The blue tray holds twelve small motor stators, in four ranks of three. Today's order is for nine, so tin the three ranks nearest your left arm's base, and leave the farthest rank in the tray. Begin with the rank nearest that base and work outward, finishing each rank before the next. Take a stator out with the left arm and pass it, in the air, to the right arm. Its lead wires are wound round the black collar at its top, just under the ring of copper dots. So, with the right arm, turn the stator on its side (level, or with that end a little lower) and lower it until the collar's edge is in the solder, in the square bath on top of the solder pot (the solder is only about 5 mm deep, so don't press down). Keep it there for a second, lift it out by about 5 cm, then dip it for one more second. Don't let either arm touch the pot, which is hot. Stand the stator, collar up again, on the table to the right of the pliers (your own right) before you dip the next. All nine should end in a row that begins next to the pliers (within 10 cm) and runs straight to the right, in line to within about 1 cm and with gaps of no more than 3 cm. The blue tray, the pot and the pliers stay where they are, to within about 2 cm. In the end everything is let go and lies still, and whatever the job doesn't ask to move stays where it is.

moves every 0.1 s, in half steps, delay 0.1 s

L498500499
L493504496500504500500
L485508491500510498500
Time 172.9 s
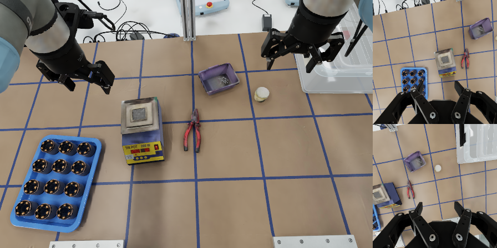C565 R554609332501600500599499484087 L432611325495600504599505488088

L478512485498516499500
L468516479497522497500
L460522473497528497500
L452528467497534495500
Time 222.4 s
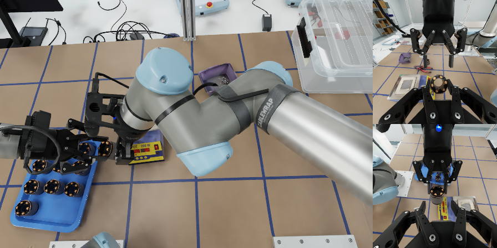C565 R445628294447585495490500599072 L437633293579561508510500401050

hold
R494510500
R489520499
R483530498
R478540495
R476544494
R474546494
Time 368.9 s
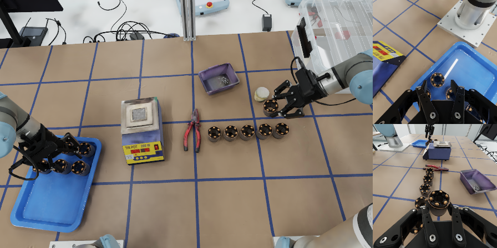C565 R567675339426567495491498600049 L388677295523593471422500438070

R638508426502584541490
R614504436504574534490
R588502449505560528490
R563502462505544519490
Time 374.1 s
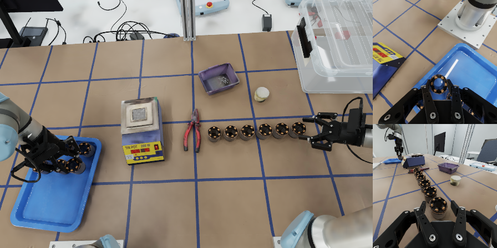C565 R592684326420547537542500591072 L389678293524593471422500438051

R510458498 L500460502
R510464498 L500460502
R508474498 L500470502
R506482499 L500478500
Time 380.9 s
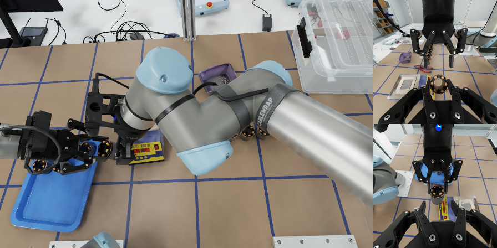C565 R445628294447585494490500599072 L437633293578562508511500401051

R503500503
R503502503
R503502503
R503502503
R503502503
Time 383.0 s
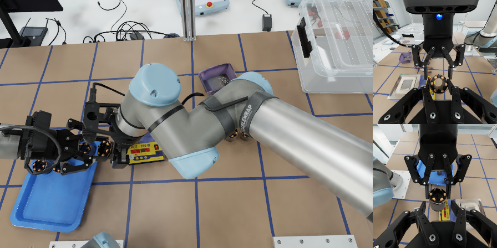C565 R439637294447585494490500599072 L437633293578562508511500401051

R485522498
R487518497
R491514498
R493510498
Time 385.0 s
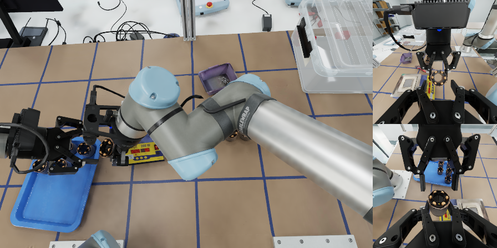C565 R440637293448585494490501599051 L434629293579561508511499401070

R507480502 L489490499
R505486503 L494496500
R503490503 L496498499
R501490504
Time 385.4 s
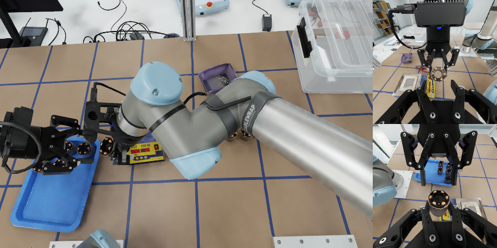C565 R441635293448585494490501599051 L432627293579561508511499401070

R500492502
R500494502
hold
hold
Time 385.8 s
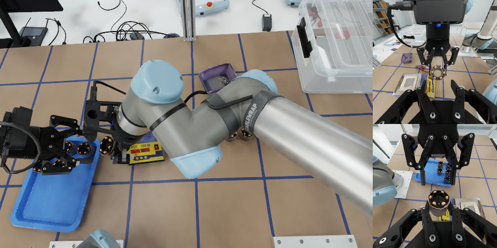C565 R441634294447585494490500599051 L432627293579561508511500401070

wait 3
L492510502503504503500
L470532503507516511500
L433568504514532523500
L390608507519554536500
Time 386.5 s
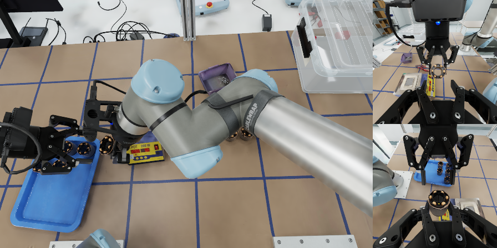C565 R441634294447585494490500599051 L431628293577563507509501400070

L346644510526572547500
L306674514528590555500
L338642512521574544500
L318652513518582545500
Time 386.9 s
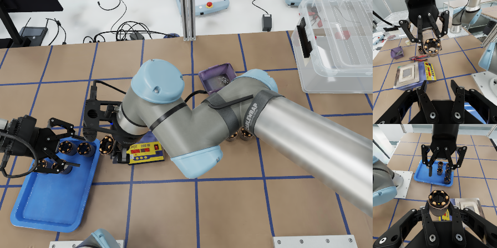C565 R441634294447585494490500599051 L411646294563578493476511404070

L305656512514586546500
L289662514512592547500
L331626509507574535500
L338618510504570532500
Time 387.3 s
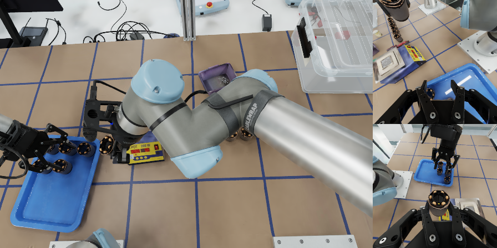C565 R441634294447585494490500599051 L392662296545587481447510416070

L360598508501560527500
L386580506500548523500
L419556504500534516500
L451534502499522511500
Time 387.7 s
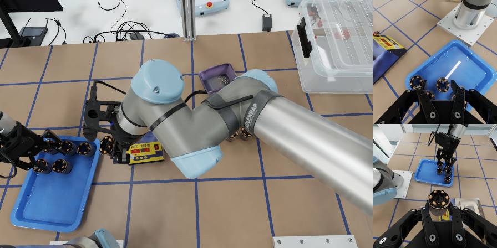C565 R441634294447585494490500599051 L373675297527592472425502434070

L474518502499512504500
L488510501499506502500
L496504501
hold
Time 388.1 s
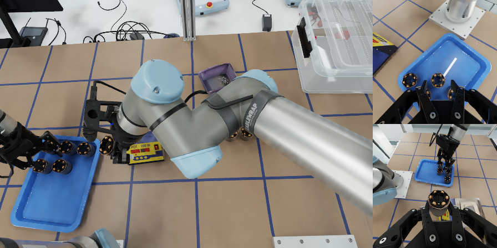C565 R441634294447585494490500599051 L370677297523593471422500438070

hold
R501502504503498497490
R502512516511492493490
R502526534521484486490
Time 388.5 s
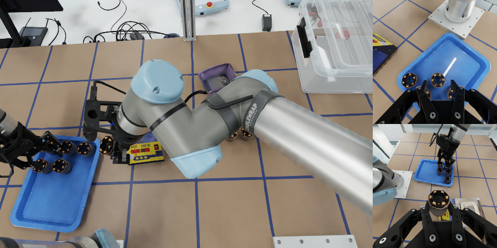C565 R441635294448585495489500599051 L370678297523593470421500438070

R506540556536476479490
R507554579548466467490
R513564600560456458490
R516570620567446448490
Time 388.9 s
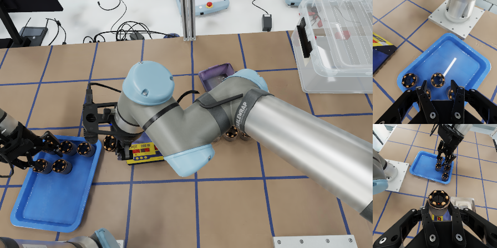C565 R442639299455589501480489597051 L370678297523593470421500438070

R519570633571438439490
R521564641573432430490
R522554645574428424490
R521542643570426418490
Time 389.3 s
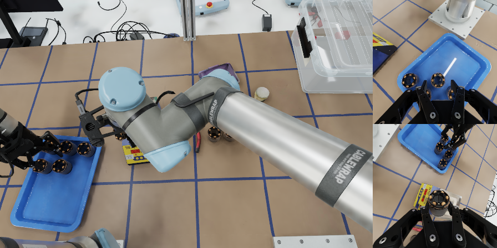C565 R444649317478595522448469580051 L370678297523593470422500438070

R520528637567428413490
R518516628561432413490
R514504614553438415490
R510496597546446418490
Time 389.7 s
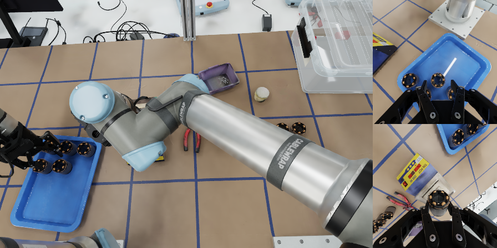C565 R447653333501589545418475551051 L370678297523593470422500438070

R507490579537456427490
R503486561530464439490
R502488543522476455490
R501490529514484472490
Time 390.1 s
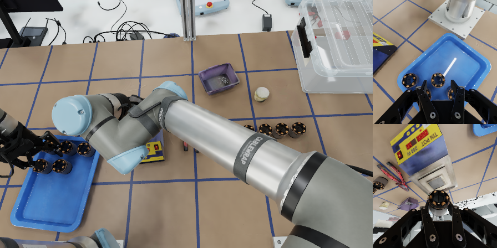C565 R448652342516579559406494533051 L370678297523593470422500438070

R500494516508492483490
R498496509504496491490
R499496504
R499498502
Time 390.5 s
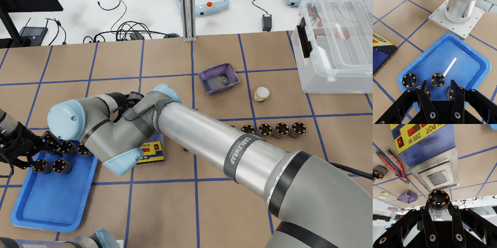C565 R448651344519576562404500529051 L370678297523593470422500438070

hold
hold
hold
hold
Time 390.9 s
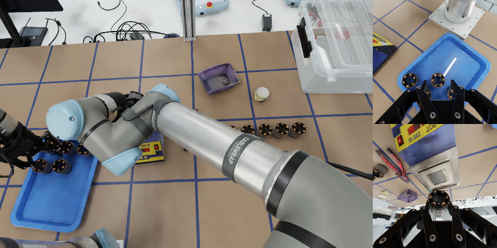C565 R448651344520575563404501529051 L370678297523593470422500438070

hold
R500508500
R500516500
R500528500
R502538500
R502546500
R502548500
R502550500
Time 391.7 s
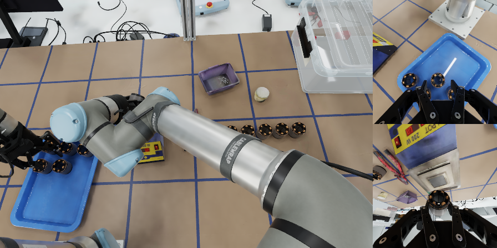C565 R448655344520575563404501529051 L370678297523593470422500438070

R502544500
R502540500
R502534500
R502528501
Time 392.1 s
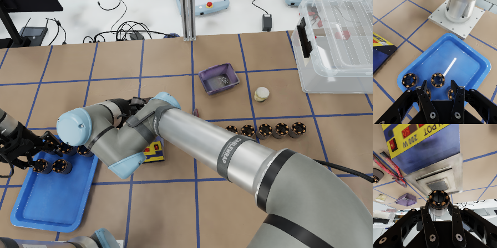C565 R448660344520575563404501529051 L370678297523593470422500438070

R502522501
R502518501
R502514501
R502510501
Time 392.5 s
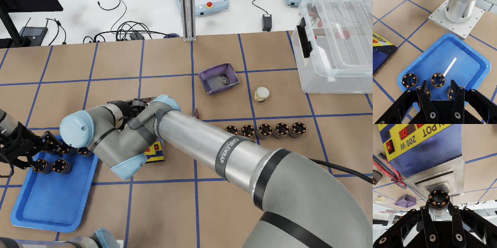C565 R448663344520575563404500529051 L370678297523593470422500438070

R502506501
R502504500
hold
hold
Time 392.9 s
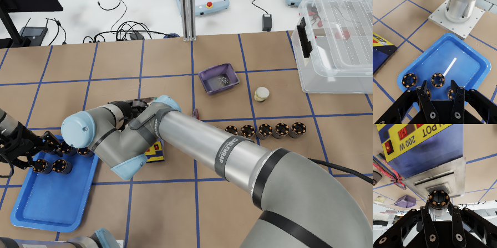C565 R448663344520576563404500529051 L370678297523593470422500438070

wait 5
R500494500
R500488500
R500476500
R500464500
R499454502
R499448502
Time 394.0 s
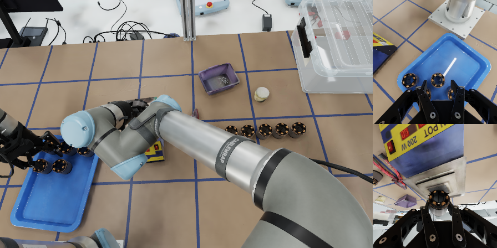C565 R448662344520576562404501529051 L370678297523593470422500438070

R499446502
R498444500
R498444500
R498454500
